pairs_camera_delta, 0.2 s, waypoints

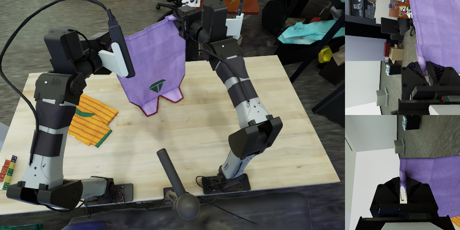R 10 -348 668, -49 -64 59, 10 63 77, 11. L -189 -232 611, 29 -63 72, 16 77 62, 12. Camera 851, -1 -48 -87

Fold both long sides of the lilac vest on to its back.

R: position x=+21 y=+31 z=+1 rotation rx=-2.8 ry=+1.9 rz=-1.9 grip=-11 | L: position x=+15 y=+15 z=-5 rotation rx=+3.8 ry=+0.3 rz=-1.5 grip=-12
